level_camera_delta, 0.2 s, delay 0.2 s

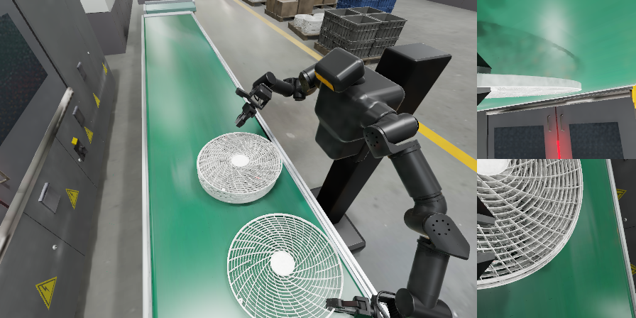R -4 748 1001, -62 75 -23, -19 14 97, 28. L 328 922 161, -96 21 20, -18 -97 17, 13. Camera 973, 0 72 69, 100 0 0

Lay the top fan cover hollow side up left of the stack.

R500500500500500500499 L499513503501500499487
